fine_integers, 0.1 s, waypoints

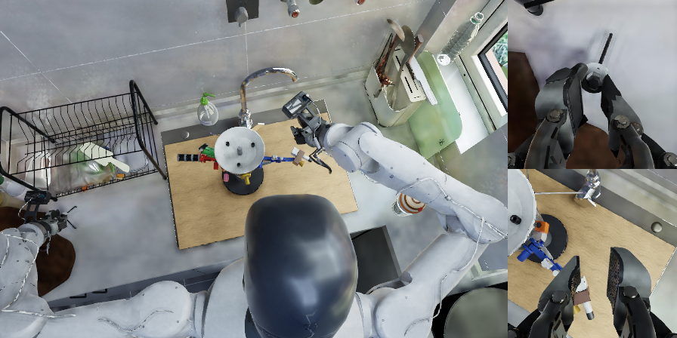R 490 -58 330, 54 48 -69, 67 -74 2, 25. L 277 716 53, 49 2 -87, 3 -100 0, 12. Camera 50 48 1243, 32 1 -95, 1 -100 -1
48964,-5755,32969,-24836,-9757,-10740,2466,27664,71601,5302,-30279,-516,-7890,1152

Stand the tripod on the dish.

48962,-5751,32979,-24822,-9780,-10714,2478,27869,71651,8617,-30272,-432,-8101,0
